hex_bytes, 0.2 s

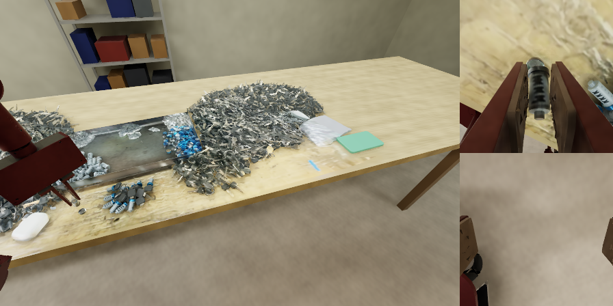R 414 888 -92, 1 99 14, 100 -2 4, 74. L -379 398 278, 10 99 -5, 54 -2 84, 11. Base. Camera 452, 0 67 74, 100 0 0

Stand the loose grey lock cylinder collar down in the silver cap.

8008008008008008000117F77F880480A774788F01800800800
